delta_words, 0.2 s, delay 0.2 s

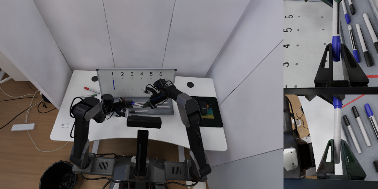R 39 916 457, -72 68 -10, 30 44 85, 12. L -47 923 480, 85 32 41, -10 88 -47, 15. Camera 1059, 2 86 51, 100 -3 0

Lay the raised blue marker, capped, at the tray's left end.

R right 1 up 5 near 4 tipaway 2 ccw 1 tipleft 2 open 13 L right 1 up 4 near 8 cw 3 tipright 1 close 15
